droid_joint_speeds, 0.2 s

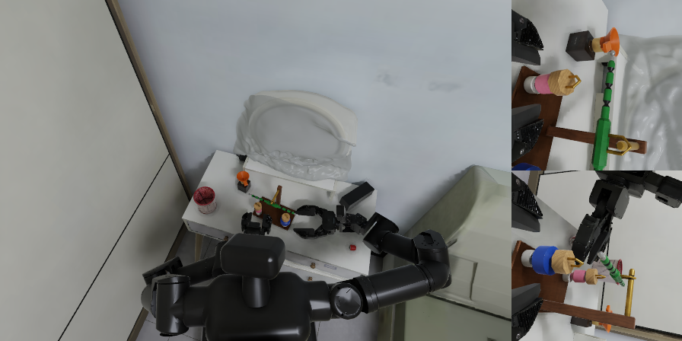R joints 73 -101 -31 -107 -61 -40 37, 357 -163 57, 17 96 -21, 98 -16 7, 62. L joints -25 32 -66 -140 56 29 83, 392 -11 56, 93 -14 -35, -15 -99 0, 47. Camera -157 -5 1175, 57 0 -82, -3 -100 -2

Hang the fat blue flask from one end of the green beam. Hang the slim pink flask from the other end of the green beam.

[0.00, -0.14, 0.00, 0.04, -0.26, 0.13, 0.13, 0.25, -0.01, -0.02, 0.01, 0.00, 0.02, 0.03, 0.02, 0.43]
